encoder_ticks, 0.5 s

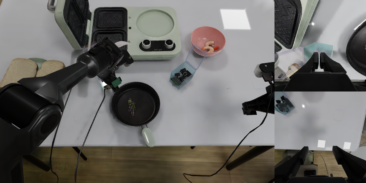R joints -12 73 -51 0 58 -16, 251 -337 141, 22 -6 -97, 8 -99 8, 70. L joints -32 121 -89 21 56 15, 417 130 45, 27 23 -94, -78 -52 -35, 3. Camera 17 10 680, 47 0 -88, -1 -100 0
1906,2876,1471,2050,2710,1861,70,1682,3430,1031,2291,2684,2221,3

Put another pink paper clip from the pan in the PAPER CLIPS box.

1906,2876,1471,2050,2710,1861,70,1687,3435,1042,2329,2651,2203,0
